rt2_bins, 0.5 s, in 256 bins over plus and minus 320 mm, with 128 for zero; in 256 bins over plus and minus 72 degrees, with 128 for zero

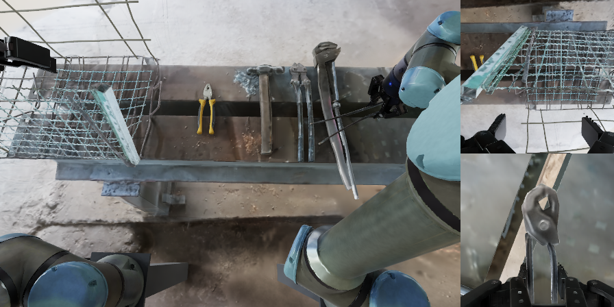R 509 -432 69, 0 0 -100, -93 -36 0, 36. L 372 357 413, 45 -1 -89, 2 100 0, 88. Camera 73 -2 763, 38 2 -93, 2 -100 -1

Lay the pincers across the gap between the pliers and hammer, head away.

0 163 218 131 128 128 194 254 128 128 128 128 128 128 0
